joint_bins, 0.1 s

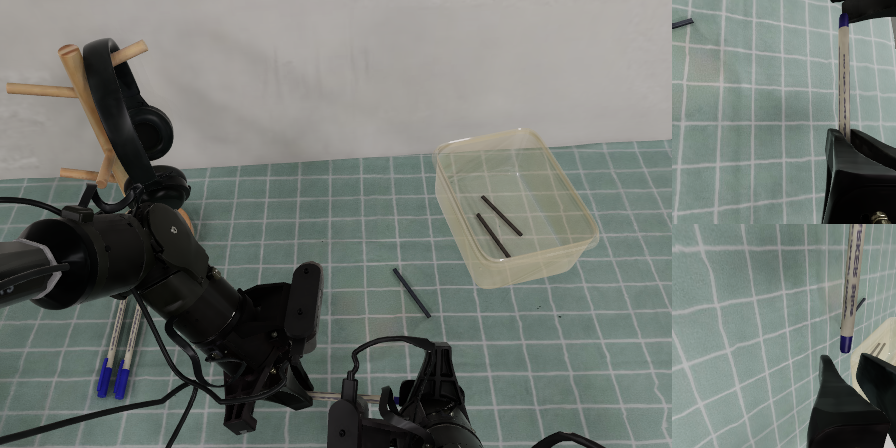R joints 74 103 -47 -62 41 38, 214 -26 107, 59 0 -81, 81 -8 59, 21. L joints -21 104 -52 -40 53 99, 229 91 104, -22 -49 -84, -97 8 21, 8. Camera 35 38 641, 60 2 -80, -1 -100 -4

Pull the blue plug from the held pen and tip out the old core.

129 129 126 128 128 127 55 128 128 128 128 128 128 0
